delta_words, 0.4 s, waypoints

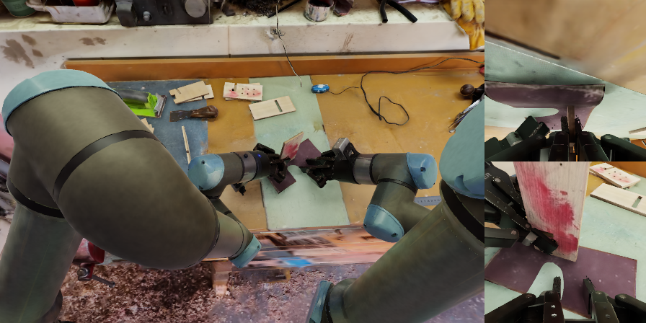R 208 727 392, -57 71 42, 60 0 80, 28. L 138 716 405, 69 58 44, -54 0 84, 7. Camera 742, 2 87 49, 100 -2 0

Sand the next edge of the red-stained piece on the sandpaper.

R right 0 open 1 L left 22 down 1 near 13 tipaway 0 close 7
